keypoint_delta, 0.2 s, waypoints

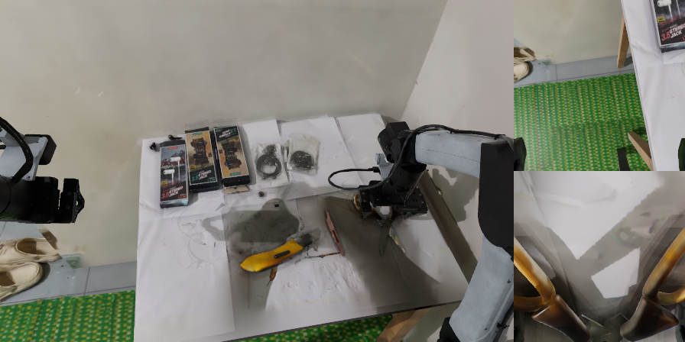R 303 726 438, 0 100 -1, 100 0 -2, 95. L -347 495 321, -4 87 50, 100 4 1, 97. Camera 742, 0 79 62, 100 0 0

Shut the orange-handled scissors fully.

R500500500541500499461500501 L500500500504500500496500500
